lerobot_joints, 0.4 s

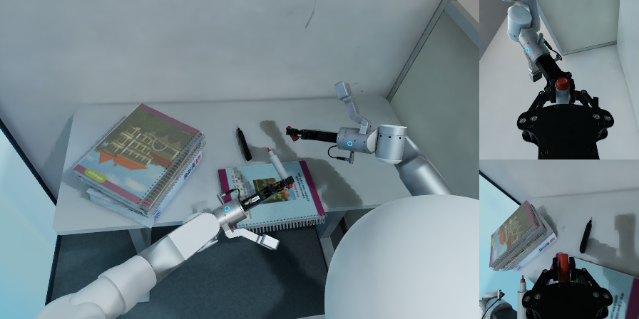R joints 56 36 -43 -81 95 48 -8, 617 -81 222, 57 69 -44, 46 -72 -52, 18. L joints -50 38 80 -84 53 -8 37, 475 -44 187, 35 -90 25, 37 -11 -92, 18. Camera 5 199 920, 59 -14 -79, -11 -99 9
{"right_j1.pos": 55.7, "right_j2.pos": 35.9, "right_j3.pos": -43.5, "right_j4.pos": -80.8, "right_j5.pos": 95.0, "right_j6.pos": 47.7, "right_j7.pos": -7.8, "right_grip.pos": 25, "left_j1.pos": -49.9, "left_j2.pos": 38.1, "left_j3.pos": 80.3, "left_j4.pos": -83.9, "left_j5.pos": 53.1, "left_j6.pos": -8.2, "left_j7.pos": 36.7, "left_grip.pos": 25}

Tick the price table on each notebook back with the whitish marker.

{"right_j1.pos": 62.9, "right_j2.pos": 33.7, "right_j3.pos": -54.9, "right_j4.pos": -66.6, "right_j5.pos": 75.7, "right_j6.pos": 48.2, "right_j7.pos": -3.8, "right_grip.pos": 0, "left_j1.pos": -48.9, "left_j2.pos": 39.4, "left_j3.pos": 78.7, "left_j4.pos": -84.0, "left_j5.pos": 43.4, "left_j6.pos": -13.2, "left_j7.pos": 35.1, "left_grip.pos": 0}
